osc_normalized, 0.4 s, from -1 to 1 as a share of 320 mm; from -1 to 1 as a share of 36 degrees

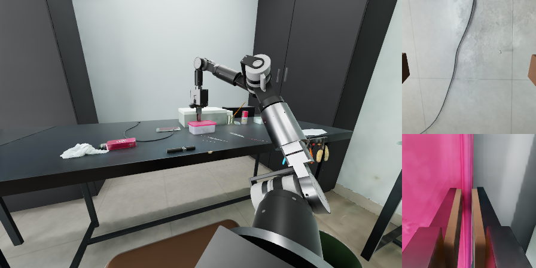R 540 -672 62, 0 0 -100, 85 -52 0, 6. L 492 470 -85, 28 4 -96, -64 -74 -21, 74. Base. Head -56 17. Camera 96 -35 208, 53 -79 -29, -83 -56 0

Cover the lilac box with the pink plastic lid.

[0.001, 0.000, -0.002, 0.000, 0.000, 0.000, 0.44, 0.000, 0.000, 0.000, 0.000, 0.000, 0.000, -1.00, 0.000, 0.000, 0.000, 0.000, 0.000]
